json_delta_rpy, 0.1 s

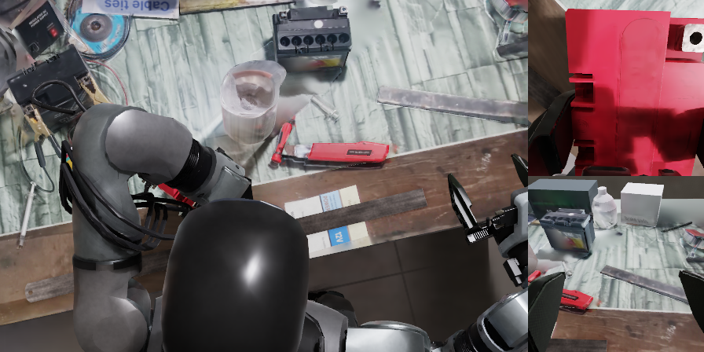R 240 -271 194, 87 40 -27, 40 -91 -6, 82. L 202 96 66, 11 22 -97, 88 -47 -1, 69. Camera 25 -14 1002, 22 2 -98, 11 -99 0

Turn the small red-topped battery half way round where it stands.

{"left": {"position": {"x": -0.5, "y": -0.2, "z": -2.7}, "grip": 0.34}}
